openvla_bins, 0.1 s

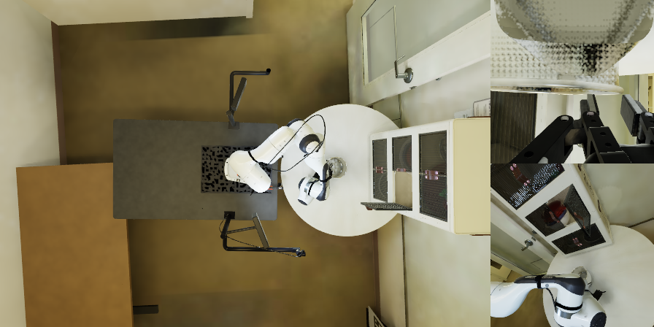R 550 -2 1916, 59 -70 40, -77 -64 2, 30. Camera 2016, -1 2 -100

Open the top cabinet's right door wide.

129 129 113 129 128 129 90
